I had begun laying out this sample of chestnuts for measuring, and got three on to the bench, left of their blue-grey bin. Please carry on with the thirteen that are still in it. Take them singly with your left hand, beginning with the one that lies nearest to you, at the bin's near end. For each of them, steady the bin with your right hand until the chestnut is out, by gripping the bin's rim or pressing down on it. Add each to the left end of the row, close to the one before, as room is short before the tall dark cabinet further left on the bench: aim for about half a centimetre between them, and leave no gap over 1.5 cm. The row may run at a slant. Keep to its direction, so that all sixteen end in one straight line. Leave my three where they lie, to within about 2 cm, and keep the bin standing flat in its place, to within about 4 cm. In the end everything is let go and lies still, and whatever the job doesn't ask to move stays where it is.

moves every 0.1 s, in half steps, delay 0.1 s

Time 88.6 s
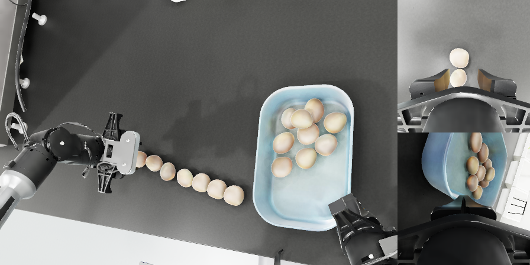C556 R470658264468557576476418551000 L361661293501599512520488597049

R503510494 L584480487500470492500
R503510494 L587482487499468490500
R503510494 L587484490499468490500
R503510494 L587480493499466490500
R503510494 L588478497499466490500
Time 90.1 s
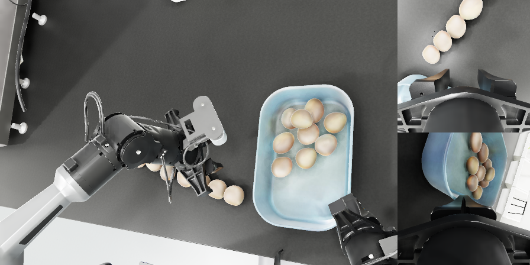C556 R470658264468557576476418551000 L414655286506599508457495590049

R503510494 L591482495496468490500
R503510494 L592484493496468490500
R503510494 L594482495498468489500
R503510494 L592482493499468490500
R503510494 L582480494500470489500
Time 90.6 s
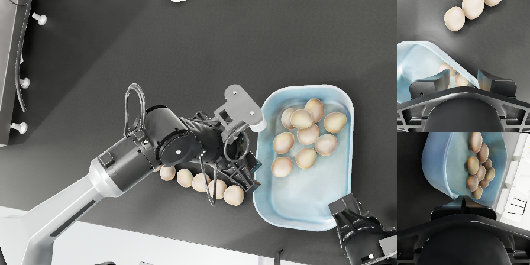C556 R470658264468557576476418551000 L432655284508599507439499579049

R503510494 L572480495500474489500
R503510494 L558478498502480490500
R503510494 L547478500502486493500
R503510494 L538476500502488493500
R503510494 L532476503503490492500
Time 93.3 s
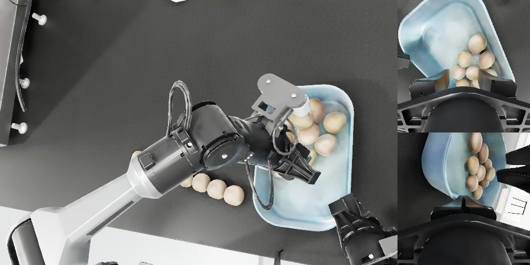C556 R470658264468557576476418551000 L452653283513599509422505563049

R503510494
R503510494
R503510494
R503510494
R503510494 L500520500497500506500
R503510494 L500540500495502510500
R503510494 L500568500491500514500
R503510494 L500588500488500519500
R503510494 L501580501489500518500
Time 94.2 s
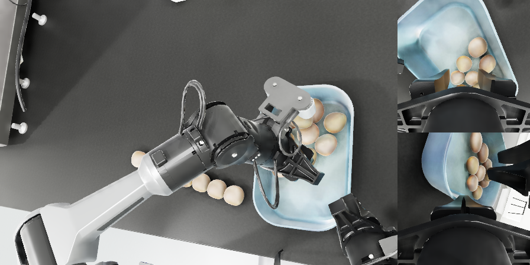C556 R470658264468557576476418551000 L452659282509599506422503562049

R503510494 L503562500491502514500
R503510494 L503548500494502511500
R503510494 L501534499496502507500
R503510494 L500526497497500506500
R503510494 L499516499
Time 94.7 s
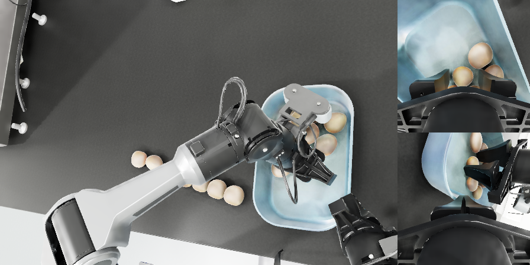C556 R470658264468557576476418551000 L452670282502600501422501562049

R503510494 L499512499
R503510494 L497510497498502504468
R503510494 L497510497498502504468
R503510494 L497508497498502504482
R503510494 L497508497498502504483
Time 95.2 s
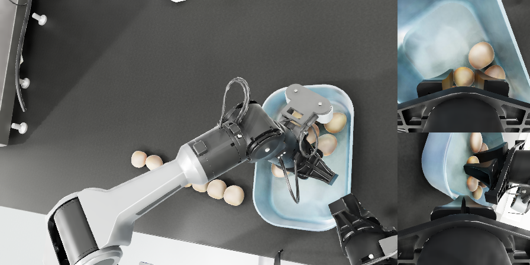C556 R470658264468557576476418551000 L452671283502600501422501562035

R503510494 L497508497498500504483
R503510494 L496508496498500504483
R503510494 L496486496500500500490
R503510494 L496466496503500497490
R503510494 L497424497508500488490
R503510494 L499384499513500479490
R503510494 L497390500513500479490
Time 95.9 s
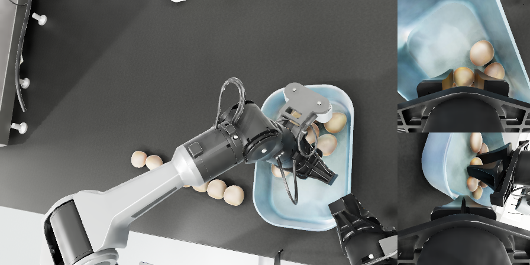C556 R470658264468557576476418551000 L453666283505600503422502563035

R503510494 L494416500510500485490
R503510494 L493456498506500492490
R503510494 L493478498
R503510494 L494486500
R503510494 L496488501
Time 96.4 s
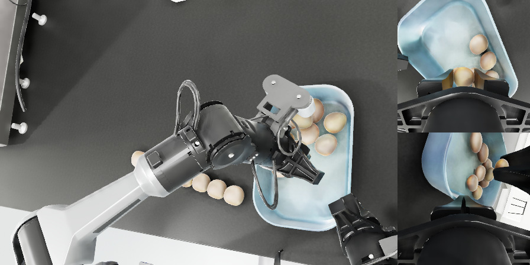C556 R470658264468557576476418551000 L453655282512599508422504563035

R503510494 L497486503
R503510494 L499486501
R503510494 L499488501
R503510494 L499492501
R503510494
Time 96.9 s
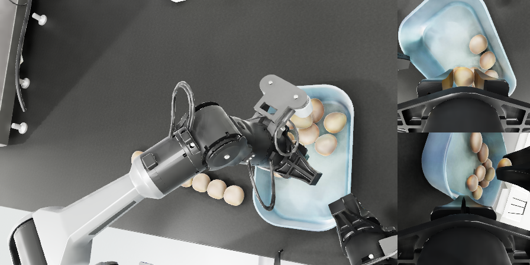C556 R470658264468557576476418551000 L452653282513599508422505563035

R503510494
R503510494
R503510494
R503510494 L480502505500504503490
R503510494 L460502507501510504490
R503510494 L436502511503518506490
R503510494 L422502516504522507490
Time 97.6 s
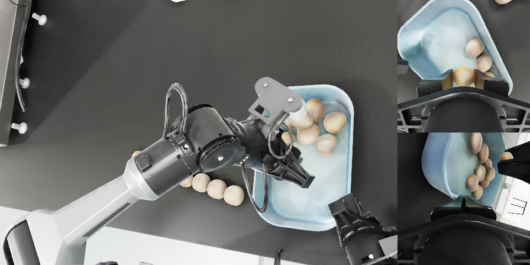C556 R470658264468557576476418551000 L448653282511599508424504565035

R503510494 L419502518504524507490
R503510494 L419504518504524507490
R503510494 L416506518504526507490
R503510494 L417508517504526507490
R503510494 L415510517503526509490
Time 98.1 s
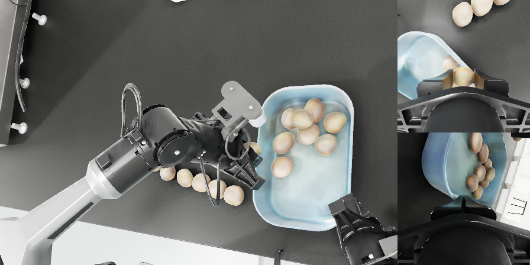C556 R470658264468557576476418551000 L431652284509599508435500576035

R503510494 L415512517503526509490
R503510494 L416514518501524507490
R503510494 L415516517501526507490
R503510494 L415518517503526509490
R503510494 L416518515503526509490
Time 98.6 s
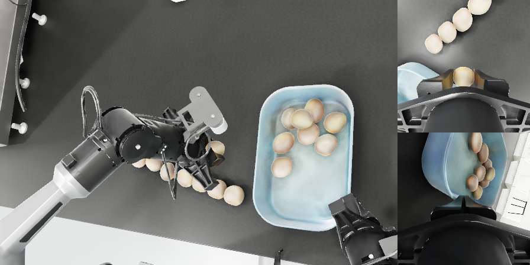C556 R470658264468557576476418551000 L413653287507599508449497586035

R503510494 L416518515503526509490
R503510494 L413518515500526508490
R503510494 L415520514500526508490
R503510494 L415520514500526508490
R503510494 L415520514500526508490
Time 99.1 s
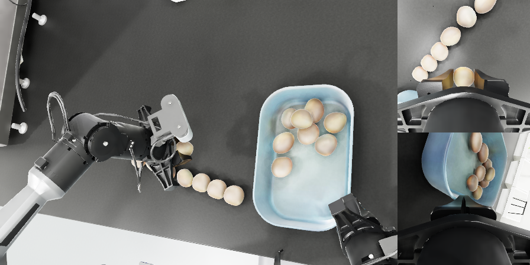C556 R470658264468557576476418551000 L395653290505599510464493593035

R503510494 L416520513500524508490
R503510494 L416522513500526508490
R503510494 L413522513500526508490
R503510494 L416522513498526510490
R503510494 L416520513498526510490
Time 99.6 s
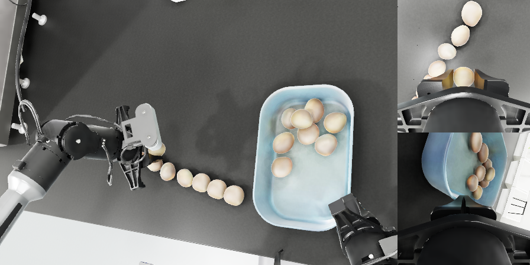C556 R470658264468557576476418551000 L378655293503599512480489597035

R503510494 L415520511498526510490
R503510494 L415522511497524508490
R503510494 L415522511497524508490
R503510494 L415524511495526510490
R503510494 L416526513495526510490
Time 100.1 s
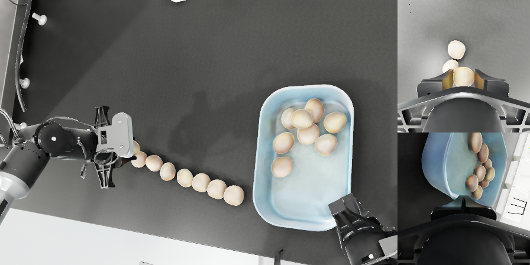C556 R470658264468557576476418551000 L360655295500599515497485599035

R503510494 L419534513491524508490
R503510494 L427540513488522505490
R503510494 L447538511489516502490
R503510494 L464544509486512500490
R503510494 L479550506485506498490
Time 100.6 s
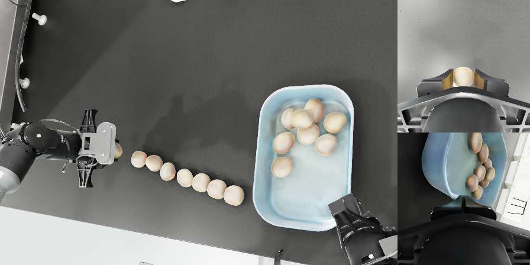C556 R470658264468557576476418551000 L346659297497599512512488599035

R503510494 L486552505483504497490
R503510494 L489548502486504497490
R503510494 L490540501486504497490
R503510494 L494536500489502497490
R503510494 L497534500487502495490
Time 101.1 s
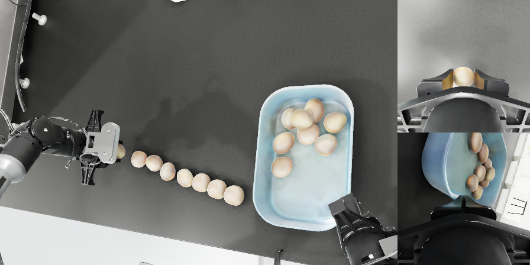C556 R470658264468557576476418551000 L343665298498600507515494599035

R503510494 L500536497487502495490
R503510494 L500536497486500497490
R503510494 L502534496487500495490
R503510494 L502526496489500497490
R503510494 L502522496492500497490
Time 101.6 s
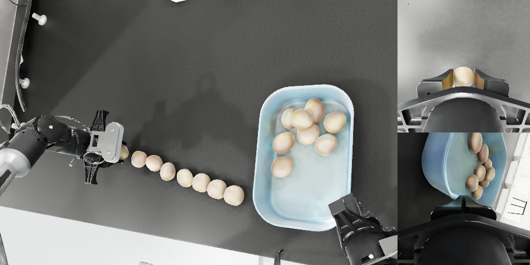C556 R470658264468557576476418551000 L343668298499600503515497599035

R503510494 L502518496492500497490
R503510494 L502518496492500497490
R503510494 L502518496492500497490
R503510494 L502518496492500497490
R503510494 L503514494493500498490
R503510494 L502508496
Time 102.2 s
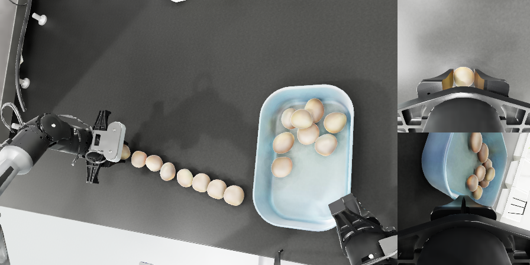C556 R470658264468557576476418551000 L343670298500600501516499599035

R503510494 L500504497
R503510494
R503510494
R503510494
R503510494
R503510494 L499502499
R503510494 L497504500
R503510494 L497508500
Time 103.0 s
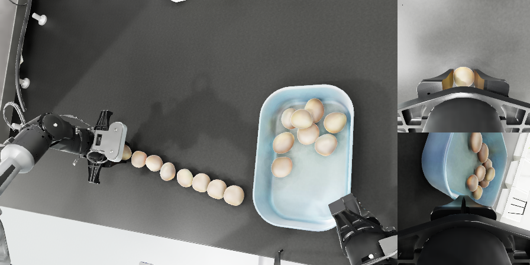C556 R470658264468557576476418551000 L343671298500600500516500599035

R503510494 L499510501
R503510494 L499508501500500500514
R503510494 L499504501503500500513
R503510494 L499502501503500500509
R503510494
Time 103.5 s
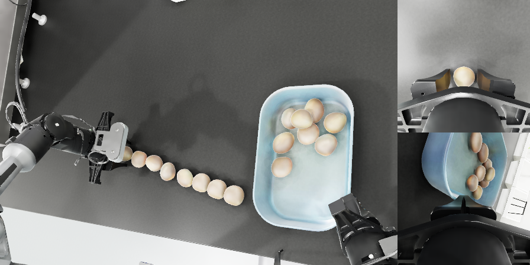C556 R470658264468557576476418551000 L343672297500600499515501599047

R503510494
R503510494
R503510494 L501480501507500502500
R503510494 L503460500514500503500
R503510494 L520440501518504505500
R503510494 L535430503521508505500
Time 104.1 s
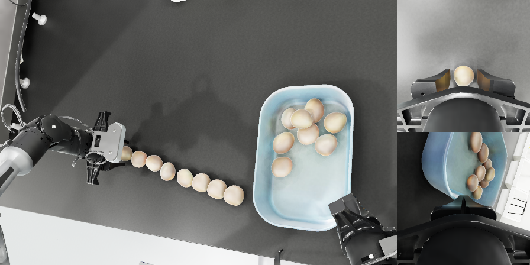C556 R470658264468557576476418551000 L343669297499600503515497599047

R503510494 L561444504515512502500
R503510494 L579462503508516500500
R503510494 L586474499503516497500
R503510494 L589482496500516497500
R503510494 L592486496499516496500
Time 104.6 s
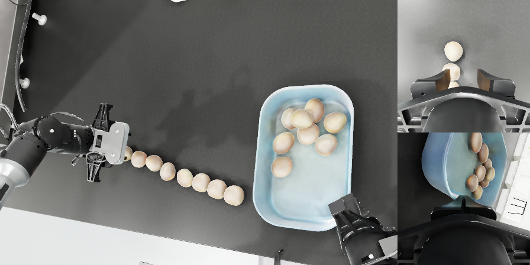C556 R470658264468557576476418551000 L354660299499599513526488596047

R503510494 L592490496497514497500
R503510494 L593490498497514497508
R503510494 L593488500499514496508
R503510494 L592486505499514496500
R503510494 L593486503499514496500
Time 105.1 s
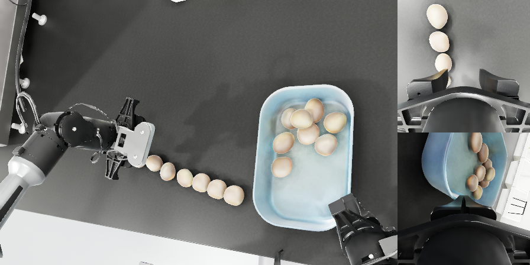C556 R470658264468557576476418551000 L372658298501599512538489592054

R503510494 L595490502497514497500
R503510494 L595492502497514497500
R503510494 L595492502497514497500
R503510494 L596492501497516497500
R503510494 L595490499499516496500
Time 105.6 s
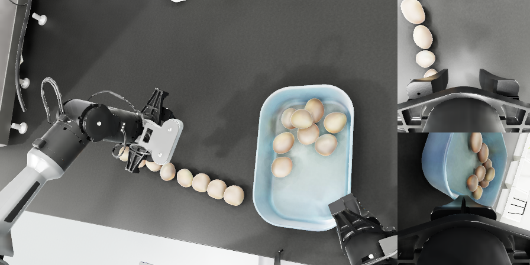C556 R470658264468557576476418551000 L390656299503599511549489586054

R503510494 L595490499499514496500
R503510494 L595488499499514496500
R503510494 L595488499499514496500
R503510494 L596488498500516494500
R503510494 L596486498502516496500
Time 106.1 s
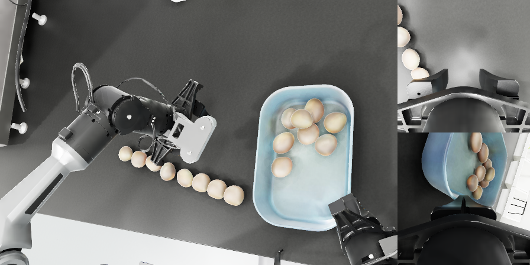C556 R470658264468557576476418551000 L407655300505599510560489579054

R503510494 L596486498502514496500
R503510494 L596486498502514496500
R503510494 L596486498503516494500
R503510494 L595486496503516494500
R503510494 L595484496504516493500
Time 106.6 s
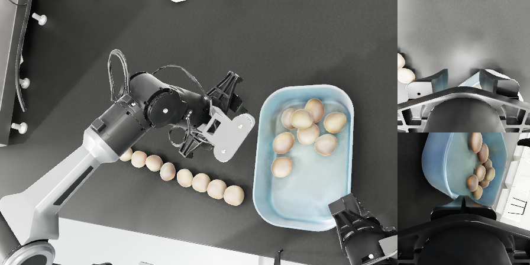C556 R470658264468557576476418551000 L425654300508599510569487571054

R503510494 L595484496504514493500
R503510494 L586482496504514493500
R503510494 L568482494503510492500
R503510494 L558480495503508492500
R503510494 L551478496503508492500
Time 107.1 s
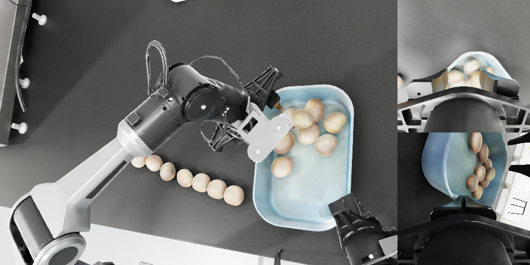C556 R470658264468557576476418551000 L440655300510599510576486563054

R503510494 L548478496504508493500
R503510494 L544476494504506493500
R503510494 L538476494504506493500
R503510494 L533474494504504493500
R503510494 L531474495504504493500
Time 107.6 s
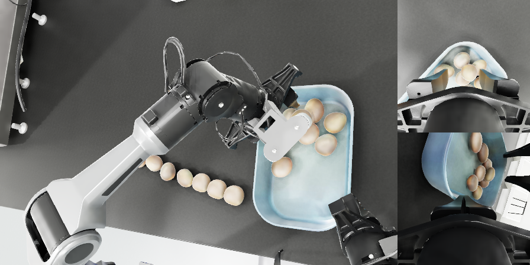C556 R470658264468557576476418551000 L447656301511599511578484560054

R503510494 L530474497504504493500
R503510494 L530474497504506493500
R503510494 L526474495504504493500
R503510494 L520472495504504493500
R503510494 L517472495504502493500
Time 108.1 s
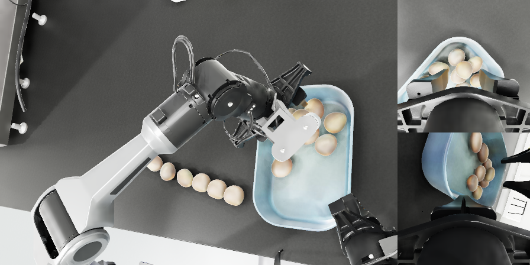C556 R470658264468557576476418551000 L450656301512599511579484559054

R503510494 L514472498504502493500
R503510494 L513472496504502493500
R503510494 L513472496504502493500
R503510494 L513474496503502494500
R503510494 L510476499503500494500
R503510494 L506480500
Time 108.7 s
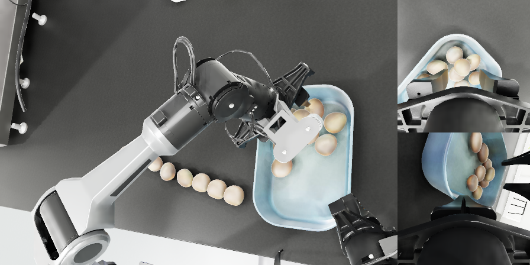C556 R470658264468557576476418551000 L452655300513598512580482558054

R503510494 L501490499
R503510494
R503510494
R503510494
R503510494
R503510494 L500520500497500503500
R503510494 L500538500494500505500
R503510494 L499558499491500508500
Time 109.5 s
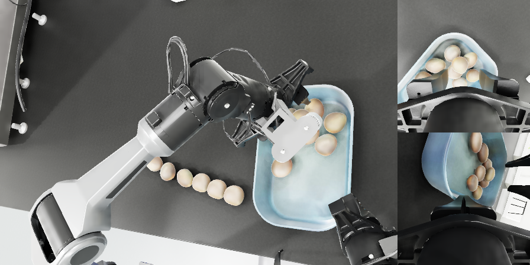C556 R470658264468557576476418551000 L452653300515598512579481558054

R503510494 L499572501490500512500
R503510494 L499570501490500512500
R503510494 L500560503493500510500
R503510494 L500542503496500507500
R503510494 L499530501
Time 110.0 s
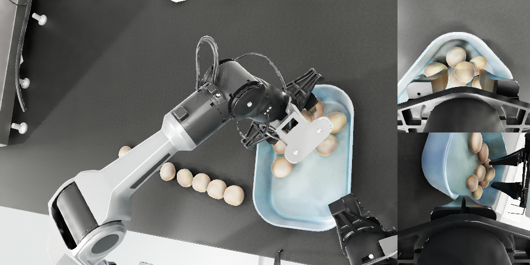C556 R470658264468557576476418551000 L452664300509599507580489559054

R503510494 L500520503
R503510494 L500514503
R503510494 L500514503499500501463
R503510494 L500514503499500501463
R503510494 L500514503499500501477
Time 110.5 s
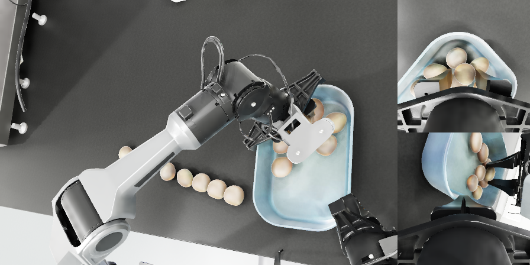C556 R470658264468557576476418551000 L452665300508600506580490559038

R503510494 L500512503499500501483
R503510494 L499510501499500501483
R503510494 L499510501500500503483
R503510494 L497492500501500499490
R503510494 L497472500503500497490
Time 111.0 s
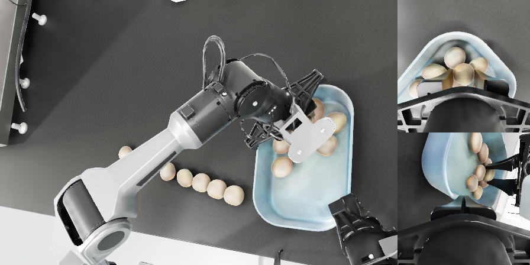C556 R470658264468557576476418551000 L452666300508600506580490559035

R503510494 L497436500509500492490
R503510494 L497400500515500484490
R503510494 L497410500512500486490
R503510494 L496442498509500492490
R503510494 L494474500
R503510494 L494486500
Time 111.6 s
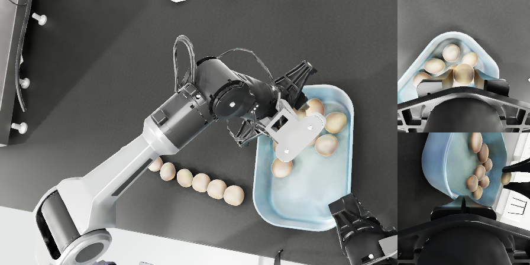C556 R470658264468557576476418551000 L453655300514598511579482558035

R503510494 L496486498
R503510494 L496486498
R503510494 L496486498
R503510494 L496490498
R503510494 L497496500
R503510494
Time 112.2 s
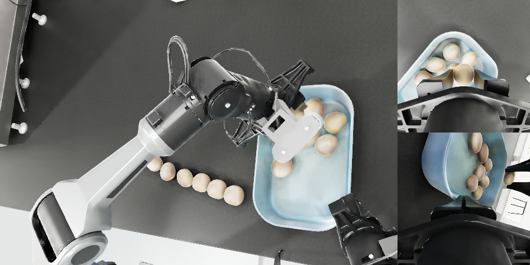C556 R470658264468557576476418551000 L452653300515598512579481558035

R503510494
R503510494
R503510494
R503510494 L479502501499496501490
R503510494 L458502501497492503490
R503510494 L432502503496486504490
R503510494 L419502510494480503490
R503510494 L415502511496478501490
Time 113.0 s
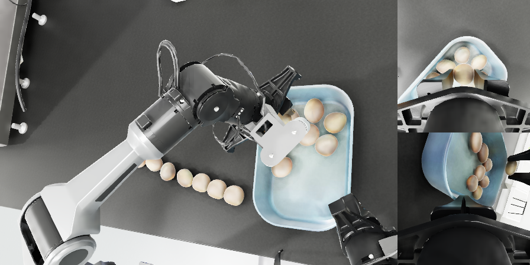C556 R470658264468557576476418551000 L445653298512599510578485561035

R503510494 L413504513497478503490
R503510494 L415506511499478501490
R503510494 L416508510497478503490
R503510494 L415510511496478501490
R503510494 L415512511496478501490
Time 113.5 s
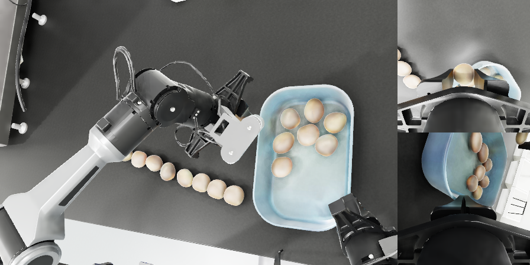C556 R470658264468557576476418551000 L427652299508599509570488571035

R503510494 L413514510497478503490
R503510494 L415516508499478501490
R503510494 L412518508497480503490
R503510494 L413518510497480503490
R503510494 L412520508497480503490
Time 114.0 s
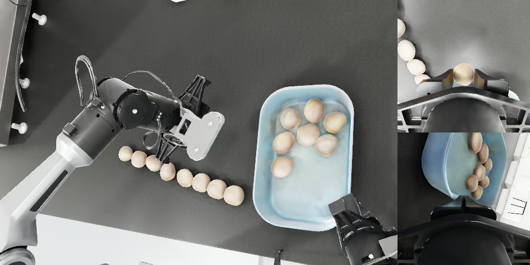C556 R470658264468557576476418551000 L409653300505600508558490581035

R503510494 L412520508497480503490
R503510494 L412520508497482503490
R503510494 L412522508497482503490
R503510494 L411522507499482501490
R503510494 L411522507499482501490
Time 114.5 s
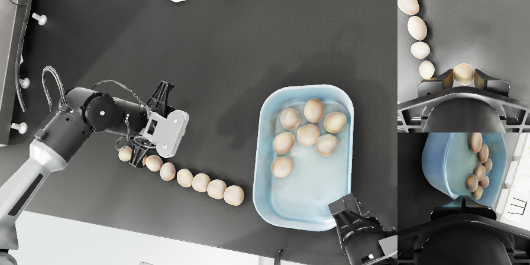C556 R470658264468557576476418551000 L391653300503600508547491588035

R503510494 L411522507497482503490
R503510494 L411524507497482503490
R503510494 L411524504496482501490
R503510494 L411524504499482501490
R503510494 L411522504499482501490
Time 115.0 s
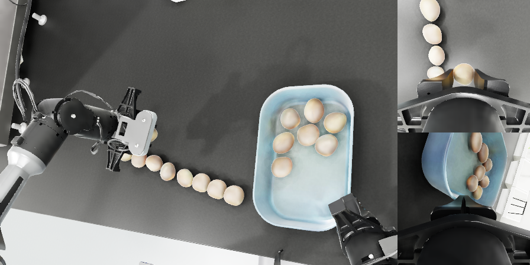C556 R470658264468557576476418551000 L373654301502600509535491593035

R503510494 L411522504499482501490
R503510494 L411522504499480501490
R503510494 L411524504499480501490
R503510494 L411524504499482501490
R503510494 L409526503499482501490
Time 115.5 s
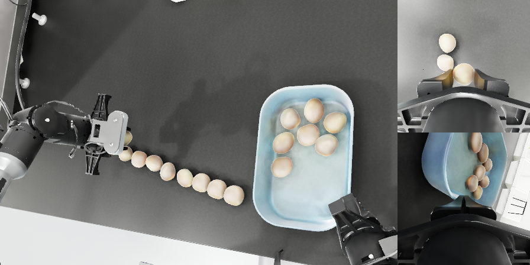C556 R470658264468557576476418551000 L355655302500599512521489597035

R503510494 L408528504497482503490
R503510494 L411530507496482501490
R503510494 L439528508496488501490
R503510494 L450536508494490500490
R503510494 L454544507492492497490
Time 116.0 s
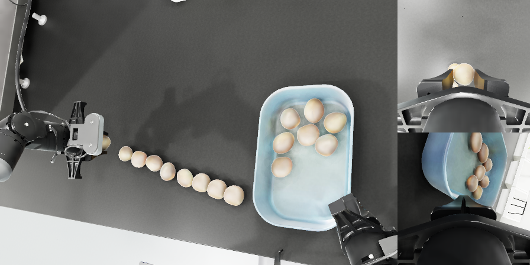C556 R470658264468557576476418551000 L339656301497599512510488599035

R503510494 L454548507492492497490
R503510494 L463542507492494497490
R503510494 L479542506492496497490
R503510494 L488542505490496495490
R503510494 L493544504490498495490
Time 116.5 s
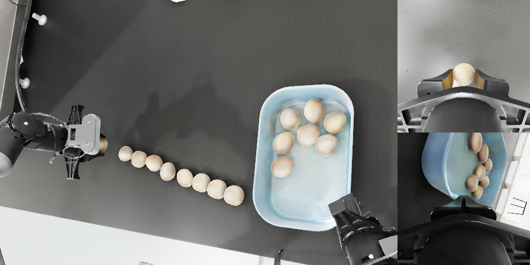C556 R470658264468557576476418551000 L333661301497600509506492599035

R503510494 L493542504490498495490
R503510494 L493538504490498495490
R503510494 L494538503490498495490
R503510494 L493538501490498495490
R503510494 L494536500492498497490
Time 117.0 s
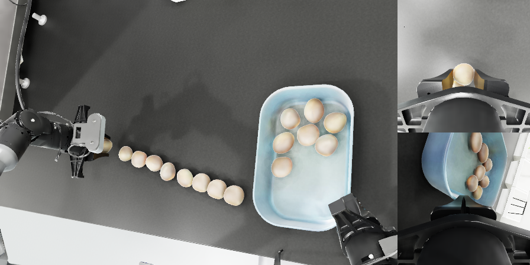C556 R470658264468557576476418551000 L333665302499600505506495600035

R503510494 L494528500494498497490
R503510494 L497524500494498497490
R503510494 L496522498494498497490
R503510494 L497522500494498497490
R503510494 L497520500
R503510494 L497520500
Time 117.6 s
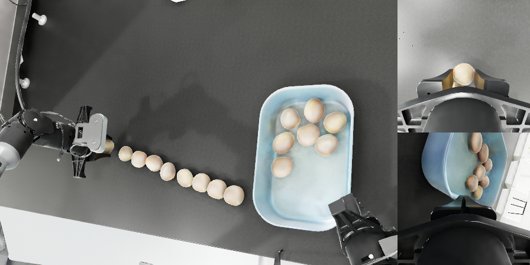C556 R470658264468557576476418551000 L332667302499600503505497600035

R503510494 L499516499
R503510494 L499510499
R503510494
R503510494
R503510494
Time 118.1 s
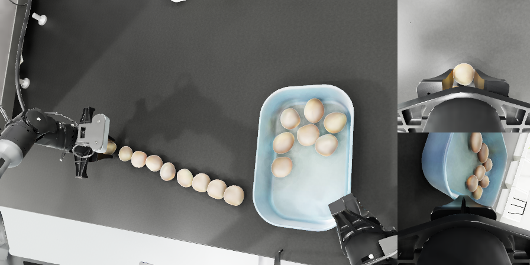C556 R470658264468557576476418551000 L332669302500600501505499600035

R503510494
R503510494 L510502496
R503510494 L519504494
R503510494 L517508492
R503510494 L514510492
R503510494 L512506495500500500514
R503510494 L510502496500500500513
R503510494 L510502496500500500510
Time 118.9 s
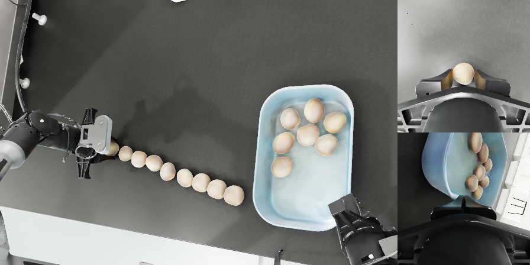C556 R470658264468557576476418551000 L333671301500600502505498600042

R503510494 L509502495
R503510494 L510500493
R503510494 L510500493
R503510494 L510478496504498502500
R503510494 L507456499511498503500
